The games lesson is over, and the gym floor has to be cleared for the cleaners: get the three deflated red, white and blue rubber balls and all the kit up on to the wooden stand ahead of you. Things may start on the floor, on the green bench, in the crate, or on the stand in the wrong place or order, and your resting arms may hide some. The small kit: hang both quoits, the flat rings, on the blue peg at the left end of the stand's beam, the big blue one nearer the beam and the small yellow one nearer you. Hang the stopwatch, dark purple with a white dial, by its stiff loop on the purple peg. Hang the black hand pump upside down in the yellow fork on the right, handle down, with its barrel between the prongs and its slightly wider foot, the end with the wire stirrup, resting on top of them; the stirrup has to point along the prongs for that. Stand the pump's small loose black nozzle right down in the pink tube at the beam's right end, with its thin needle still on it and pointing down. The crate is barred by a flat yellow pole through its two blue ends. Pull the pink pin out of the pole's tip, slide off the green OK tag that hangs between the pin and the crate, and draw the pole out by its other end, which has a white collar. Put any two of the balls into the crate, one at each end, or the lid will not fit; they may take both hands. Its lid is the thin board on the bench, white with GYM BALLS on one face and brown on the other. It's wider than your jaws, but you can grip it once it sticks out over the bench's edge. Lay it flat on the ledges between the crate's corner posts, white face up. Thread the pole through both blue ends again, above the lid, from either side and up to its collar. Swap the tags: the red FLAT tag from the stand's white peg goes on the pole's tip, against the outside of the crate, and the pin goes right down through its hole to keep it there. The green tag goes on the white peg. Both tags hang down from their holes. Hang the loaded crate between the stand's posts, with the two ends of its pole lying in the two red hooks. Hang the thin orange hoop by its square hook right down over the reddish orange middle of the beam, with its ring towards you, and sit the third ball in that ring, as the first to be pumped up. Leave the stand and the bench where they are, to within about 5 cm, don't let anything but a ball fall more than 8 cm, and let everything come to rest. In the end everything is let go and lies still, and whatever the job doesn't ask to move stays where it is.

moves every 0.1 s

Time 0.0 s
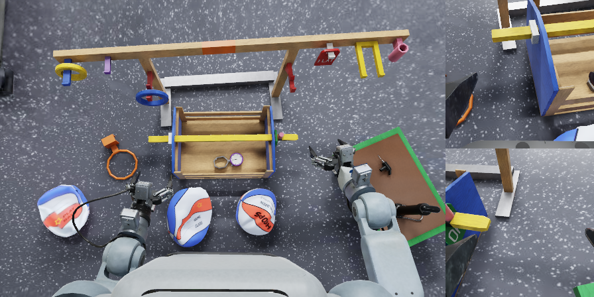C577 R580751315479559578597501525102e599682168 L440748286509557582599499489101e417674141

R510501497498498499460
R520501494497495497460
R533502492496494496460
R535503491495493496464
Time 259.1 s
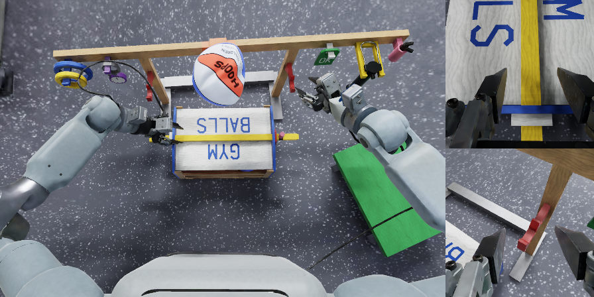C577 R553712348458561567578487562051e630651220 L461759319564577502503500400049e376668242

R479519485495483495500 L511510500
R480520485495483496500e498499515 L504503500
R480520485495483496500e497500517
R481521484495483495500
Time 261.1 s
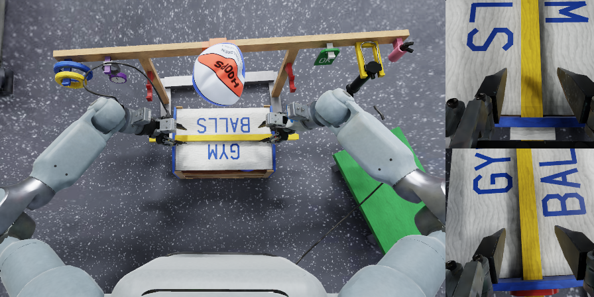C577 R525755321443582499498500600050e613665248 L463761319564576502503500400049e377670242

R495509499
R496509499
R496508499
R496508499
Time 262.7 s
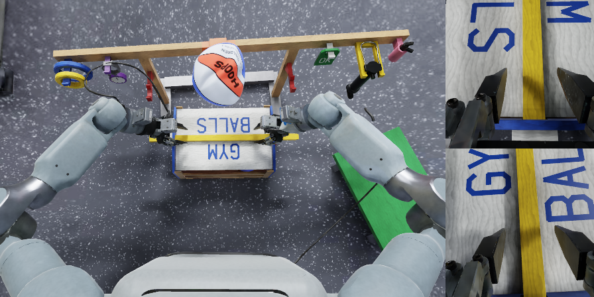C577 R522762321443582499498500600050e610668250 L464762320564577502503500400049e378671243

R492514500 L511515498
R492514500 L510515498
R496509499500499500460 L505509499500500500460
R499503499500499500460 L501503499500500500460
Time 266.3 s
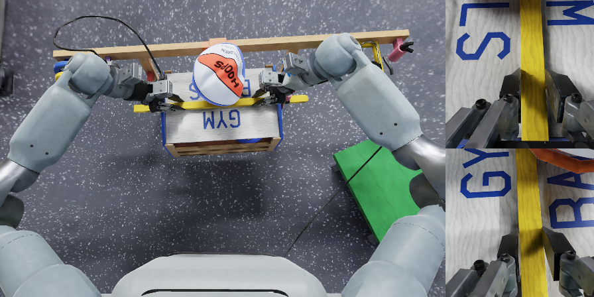C577 R517722339442582496492500600022e606656264 L465722335564576505507500400022e376660251

R499500521 L498500520
R500502517 L499502517
R500503517e489491515 L499503517
R500502519e489489516 L499502518
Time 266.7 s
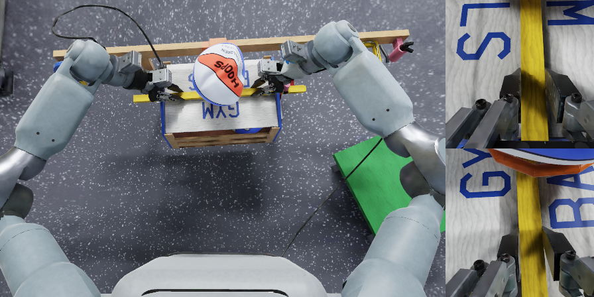C577 R516722347442581496493500600022e602654269 L465722342564577505507500400022e380661256

R501501515 L499501515
R500502511 L499502511
R500502509 L499502509
R500502508 L500502508e502492508
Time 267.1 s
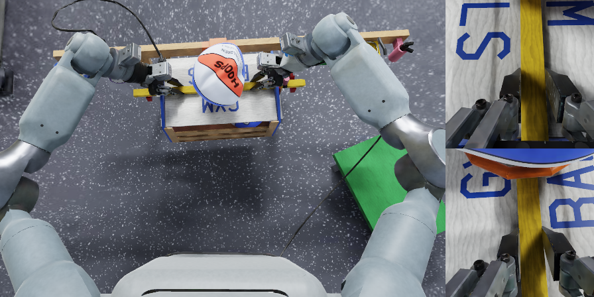C577 R516722351442582496493500600022e598652273 L464723347564576505507500400022e383660259

R501502508e495490508 L500501508e501491508
R500502508e495489509 L499501508
R501501508 L500501508
R501502506 L500502506
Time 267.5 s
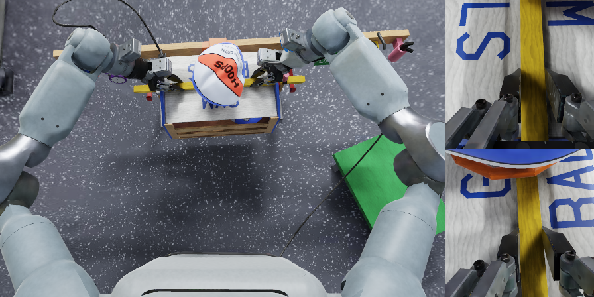C577 R516722354442581496493500600022e597650275 L464722350564576505507500400022e384658262

R500502502 L500502502
hold
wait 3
R501508500 L500508500
R501513500 L500513500
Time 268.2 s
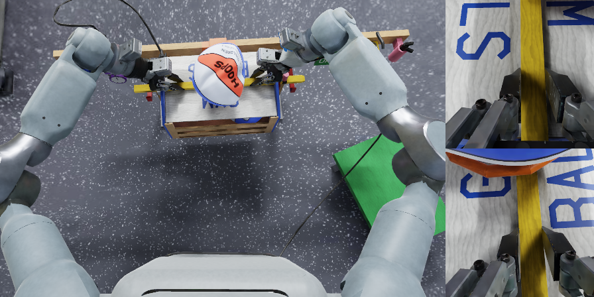C577 R516723355442582496493500600022e596650276 L464724350564576505507500400022e384658262

R501513499 L500513499
R500512499 L500511498
R500510500 L500510499
R500510499e499497502 L500510499
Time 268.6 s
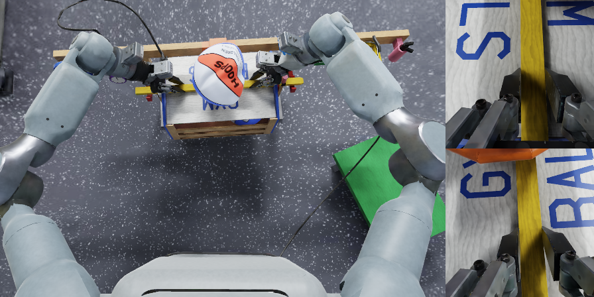C577 R515727355442582496493500600022e595651276 L464728350564577505507500400022e385660262

R501510499e499496502 L500510499
R502508500 L501508499e499498501
R501508500 L501508500e499497501
R499506500 L499506500
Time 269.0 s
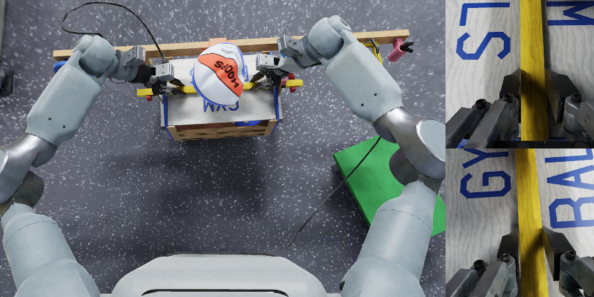C577 R516730355443582496493500600022e595651276 L465730350564576505508500400022e385659263

R499504500 L499503500
R500503500 L499502499
R500503499 L499503499
R500503499 L500503499
R500503499 L500502499
R500503499 L499502499
R500503499 L499502499
R500503499 L500502499
R500502499 L500502499
R500502499 L500502499
R500502500 L500502499
R500502500
R500502499
R500502499500499499524 L500502499500499500524
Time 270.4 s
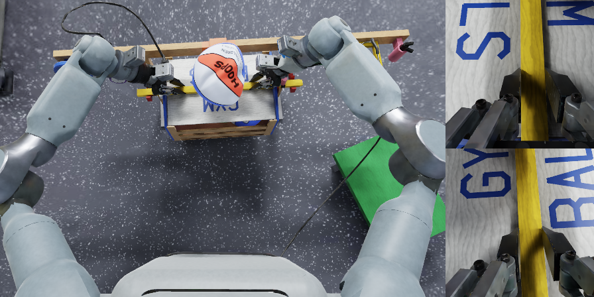C577 R516730355442582496493500600023e595651276 L464731350564576505508500400023e385659263

R500502500500499499524 L500502499500499500524
R500502499500500500520 L500501499499500500520
R499500498499500500506 L502498499499501499505
R500500497 L502498500
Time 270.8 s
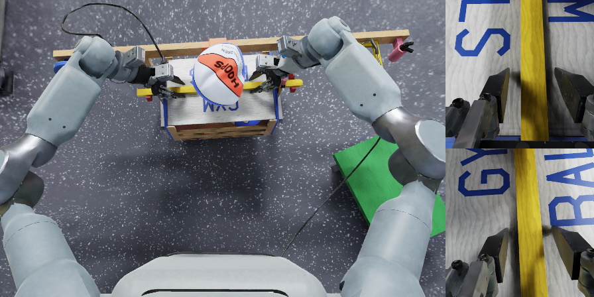C577 R516731355443582496493500600044e595651276 L464732350564577505508500400044e385660263

hold
hold
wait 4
R507490501 L492490500
R514480501 L484480499
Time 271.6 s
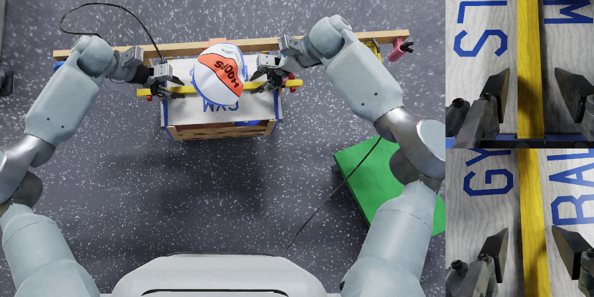C577 R517730354443582495492501600045e595650276 L464730349565576504507499400044e385659262

R519472500 L477474498
R519470496 L478474494
R515478486 L482481484
R511486478 L486487477
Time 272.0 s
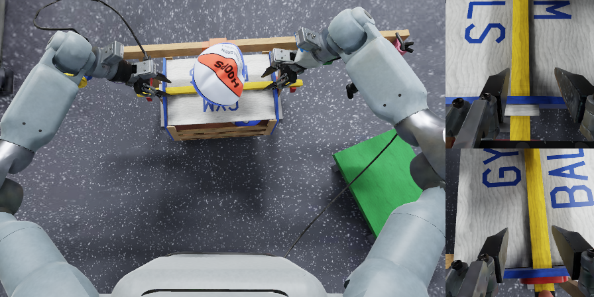C577 R526719351443582496493501600045e604645271 L454720345565576505508499400044e377654256

R506494469 L490495468
R504497466e525492476 L493499465
R503499463e524491475 L494500463
R505500463 L494500463e479487471
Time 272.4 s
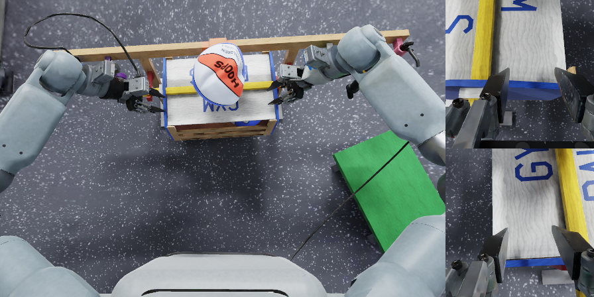C577 R529718338443582496494500600045e614643261 L450719332565576505509499400044e368651245

R504500463 L493500463e481486471
R504501462 L493501462
R504500463 L494501462
R504499463 L494500463
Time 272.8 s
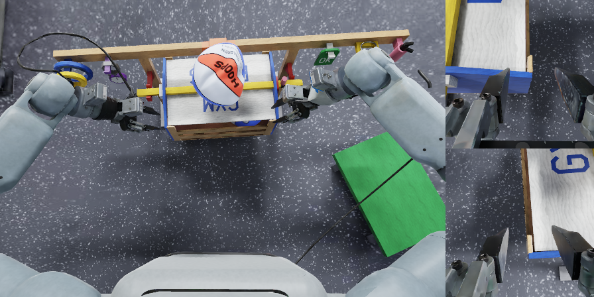C577 R532718324443582496493500600045e622641251 L447719317565576505509499400044e362645233

R505499464 L493500463
R504499465 L494500464
R501499478 L497500477
R501499482 L498500481
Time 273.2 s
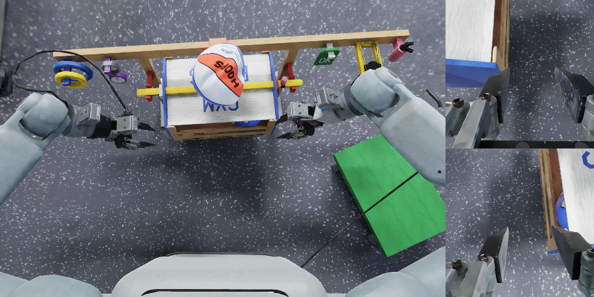C577 R534718312443582495493501600045e627638241 L445719306565576505508499400044e358639223

R502499482 L497500481
R503499481 L495501480
R501499484 L497501483
R501500488 L498500486
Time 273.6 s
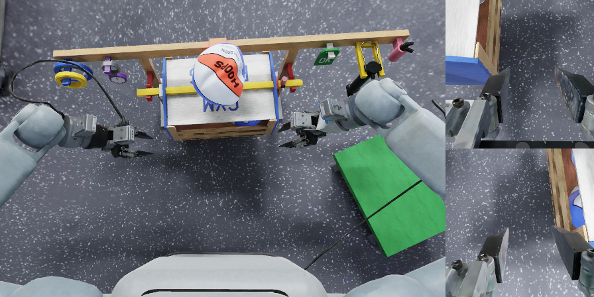C577 R536717306443582496493500600045e629637236 L444719300565576505508500400044e356635218

R501501490 L498500489
R501501491 L499501491
R500500492 L499501491
R500500492 L499501491
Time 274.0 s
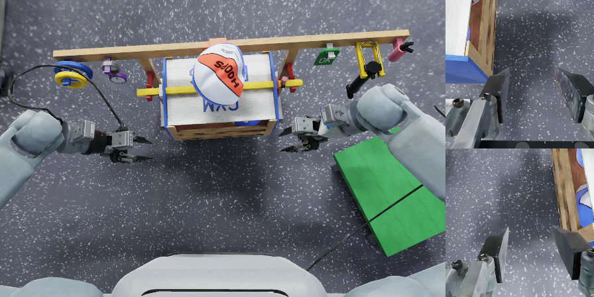C577 R536717303443582496493500600045e630636233 L443719296565576505508500400044e356633216

R500500492 L498501491
R500501493 L499501493
R500500496 L499500496
R499500498
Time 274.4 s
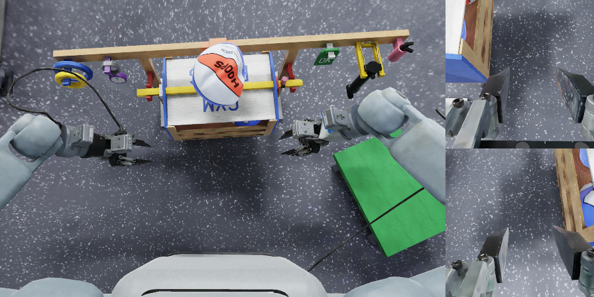C577 R537717301443582496493500600045e631635232 L443719294565576505508499400044e355631215

R499500500
hold
hold
hold
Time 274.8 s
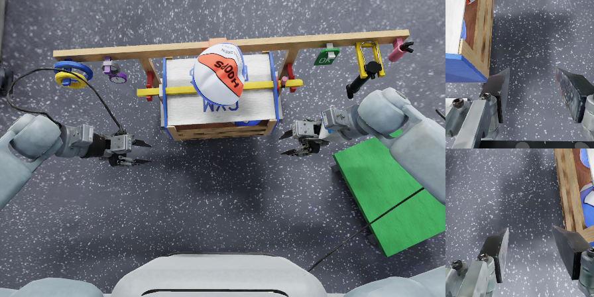C577 R537717301443582496493500600045e631635232 L443719294565576505508500400044e355631214

hold
hold
hold
hold
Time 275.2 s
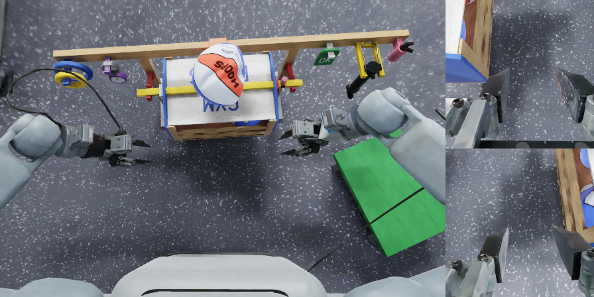C577 R537717301443582495493500600045e631635232 L443719294565576505508499400044e355631214

hold
hold
hold
hold
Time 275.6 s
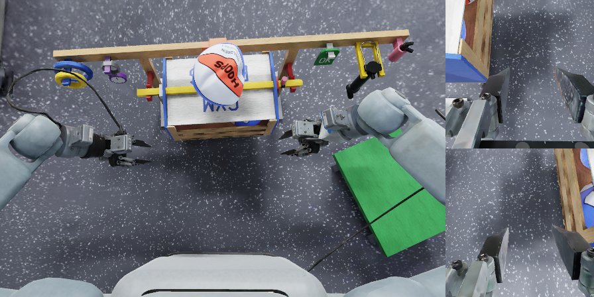C577 R537717301443582495493500600045e631635232 L443719294565576505508499400044e355631214

done
